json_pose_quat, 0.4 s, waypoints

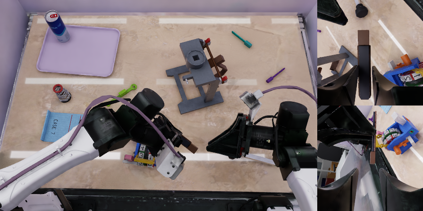R 172 -134 212, 18 97 -16, 49 -23 -84, 36. L 190 -39 200, -9 -74 -67, -66 55 -51, 22. Camera 1 -10 907, 37 3 -93, 2 -100 -2
{"right": {"position": [0.172, -0.134, 0.212], "rotation": [0.603, -0.751, -0.137, -0.232], "gripper": 0.036}, "left": {"position": [0.190, -0.039, 0.200], "rotation": [0.183, 0.308, -0.860, 0.363], "gripper": 0.022}}

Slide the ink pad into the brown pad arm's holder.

{"right": {"position": [0.168, -0.133, 0.201], "rotation": [0.602, -0.760, -0.123, -0.213], "gripper": 0.035}, "left": {"gripper": 0.000}}
